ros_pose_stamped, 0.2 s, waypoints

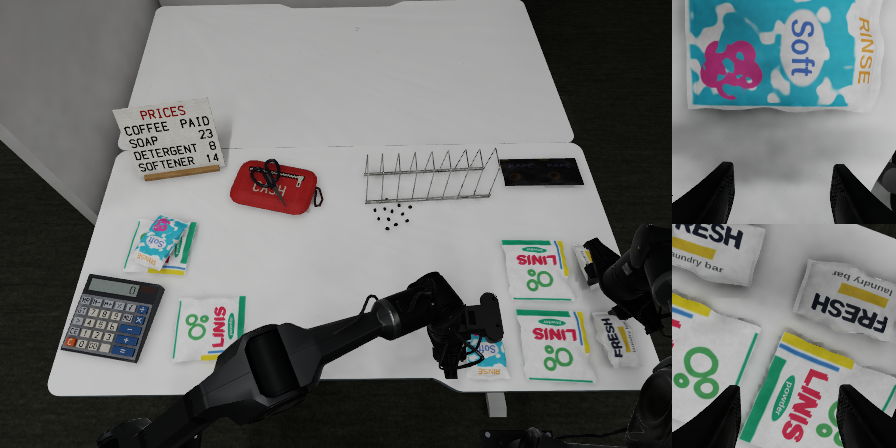R 258 -470 143, 7 -21 -98, -94 -33 0, 51. L 203 -209 55, -2 -30 -95, -100 3 1, 52. Camera 14 -7 861, 48 2 -88, 0 -100 -2
right_pose: {position: {x: 0.2584, y: -0.4704, z: 0.1433}, orientation: {x: 0.812, y: -0.573, z: 0.089, w: 0.065}}
right_gripper: {position: 0.0514}
left_pose: {position: {x: 0.2034, y: -0.2091, z: 0.0550}, orientation: {x: 0.690, y: -0.708, z: 0.101, w: 0.112}}
left_gripper: {position: 0.0518}

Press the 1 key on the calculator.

right_pose: {position: {x: 0.2584, y: -0.4704, z: 0.1434}, orientation: {x: 0.812, y: -0.573, z: 0.090, w: 0.065}}
right_gripper: {position: 0.0520}
left_pose: {position: {x: 0.2081, y: -0.2101, z: 0.0636}, orientation: {x: 0.692, y: -0.703, z: 0.114, w: 0.115}}
